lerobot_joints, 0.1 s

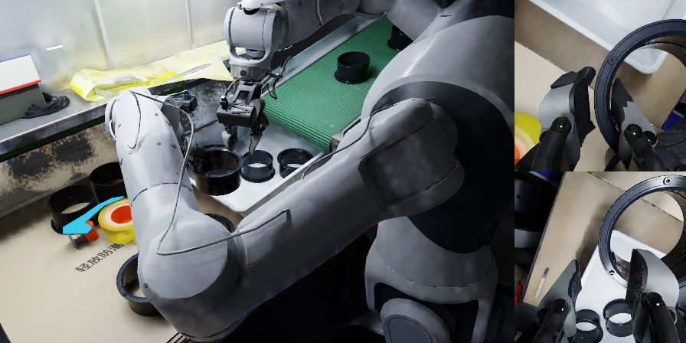R joints 38 -95 -21 -75 24 -39 57, 343 156 319, -11 31 -95, 93 38 2, 39. L joints 31 -25 -45 -104 3 -31 -62, 442 209 274, 25 -59 -77, -88 -47 7, 12. Camera -95 656 746, 50 -63 -59, -78 -62 0
{"right_j1.pos": 37.8, "right_j2.pos": -94.8, "right_j3.pos": -20.6, "right_j4.pos": -75.2, "right_j5.pos": 24.1, "right_j6.pos": -39.1, "right_j7.pos": 57.4, "right_grip.pos": 32, "left_j1.pos": 31.5, "left_j2.pos": -24.6, "left_j3.pos": -44.7, "left_j4.pos": -104.0, "left_j5.pos": 3.1, "left_j6.pos": -30.7, "left_j7.pos": -62.4, "left_grip.pos": 10}

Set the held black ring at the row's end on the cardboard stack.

{"right_j1.pos": 38.9, "right_j2.pos": -88.3, "right_j3.pos": -17.8, "right_j4.pos": -81.2, "right_j5.pos": 24.5, "right_j6.pos": -34.6, "right_j7.pos": 61.0, "right_grip.pos": 33, "left_j1.pos": 31.9, "left_j2.pos": -23.1, "left_j3.pos": -45.0, "left_j4.pos": -103.3, "left_j5.pos": 2.6, "left_j6.pos": -32.3, "left_j7.pos": -61.9, "left_grip.pos": 0}
